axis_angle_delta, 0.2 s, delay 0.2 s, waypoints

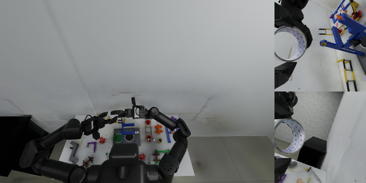R 406 126 395, -1 99 -16, 32 -15 -94, 108. L 410 109 386, 68 -57 -47, 53 82 -22, 87. Camera -91 -56 1232, 67 -3 -74, -2 -100 2

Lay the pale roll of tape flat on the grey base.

right position: 0.0 0.0 -0.2; rotation: 0.07 -0.33 0.94 0.6; gripper: 6.8
left position: 0.0 0.0 0.1; rotation: 0.08 0.94 0.34 1.0; gripper: 4.6
